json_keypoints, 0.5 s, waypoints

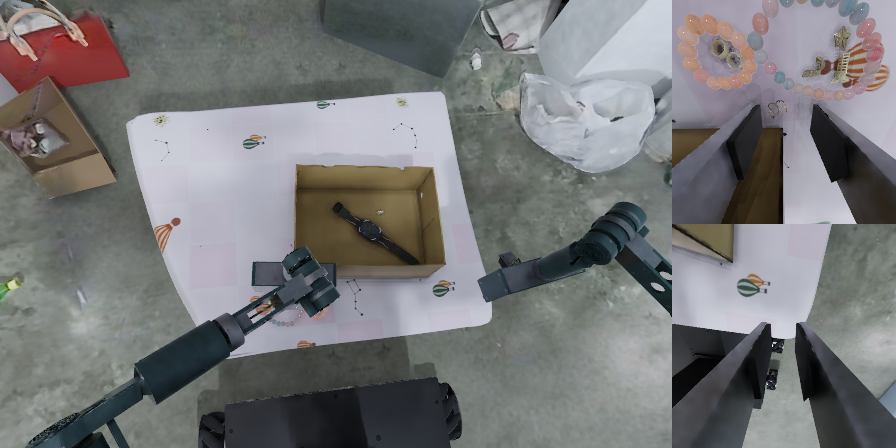R 391 -314 131, 1 0 -100, 17 -99 0, 18. L 452 94 35, 7 0 -100, 10 99 1, 39. Camera 266 119 919, 34 -14 -93, -11 -99 11
{"right": {"points": [389.5, -314.5, 250.9, 387.7, -295.5, 130.9, 394.1, -332.9, 130.9]}, "left": {"points": [444.3, 93.2, 154.7, 455.3, 123.0, 35.2, 449.4, 64.1, 34.7]}}

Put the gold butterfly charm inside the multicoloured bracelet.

{"right": {"points": [391.6, -313.1, 251.2, 389.3, -294.4, 131.3, 395.6, -330.6, 131.2]}, "left": {"points": [444.7, 86.6, 152.9, 454.8, 114.6, 33.0, 444.1, 57.1, 32.9]}}
